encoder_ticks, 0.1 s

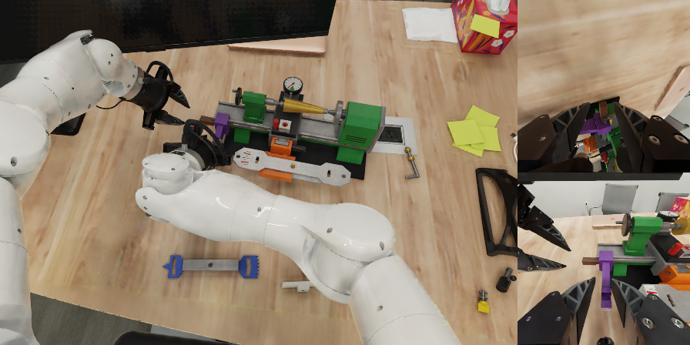R joints -32 -102 1 -63 94 0 -79, 513 155 106, 80 -6 -60, -8 -100 0, 25. L joints 3 -61 44 -34 125 26 52, 593 236 97, 24 -48 -84, 94 -9 32, 39. Camera 81 -15 802, 47 6 -88, 13 -99 0
1682,890,2059,1334,3116,2047,1147,25,2079,1357,2548,1663,3473,2345,2634,39

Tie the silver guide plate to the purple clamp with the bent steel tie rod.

1683,893,2060,1328,3115,2047,1141,24,2076,1360,2548,1663,3473,2346,2635,40
